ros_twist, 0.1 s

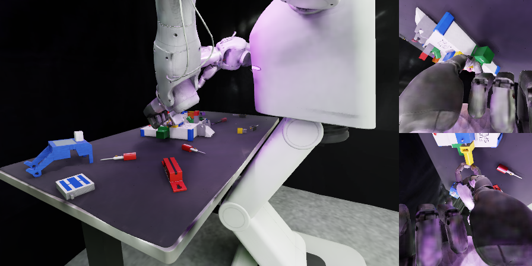R 392 108 224, 53 23 -81, -56 -62 -55, 54, tips -44 -63 202, -42 -126 201, -18 -75 99, 1 -78 90, 19 -87 80. L 437 176 72, 15 -51 -84, 97 25 2, 2, tips -37 90 190, -37 99 190, -17 75 101, 3 76 93, 21 82 84. Camera -30 775 243, 47 -85 -26, -88 -48 0

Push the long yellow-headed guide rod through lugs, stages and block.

right_twist: {linear: {x: 0.000, y: 0.000, z: 0.000}, angular: {x: 0.00, y: 0.00, z: 0.00}}
right_gripper: {position: 0.055}
right_thumb: {thumb_x: 0.000, thumb_y: 0.000, thumb_z: 0.000}
right_index: {index_x: 0.000, index_y: 0.000, index_z: 0.000}
right_middle: {middle_x: 0.000, middle_y: 0.000, middle_z: 0.000}
right_ring: {ring_x: 0.000, ring_y: 0.000, ring_z: 0.000}
right_little: {little_x: 0.000, little_y: 0.000, little_z: 0.000}
left_twist: {linear: {x: -0.010, y: 0.035, z: 0.037}, angular: {x: 0.00, y: 0.00, z: 0.00}}
left_gripper: {position: 0.004}
left_thumb: {thumb_x: 0.000, thumb_y: 0.000, thumb_z: 0.000}
left_index: {index_x: 0.000, index_y: 0.000, index_z: 0.000}
left_middle: {middle_x: 0.000, middle_y: 0.000, middle_z: 0.000}
left_ring: {ring_x: 0.000, ring_y: 0.000, ring_z: 0.000}
left_little: {little_x: 0.000, little_y: 0.000, little_z: 0.000}
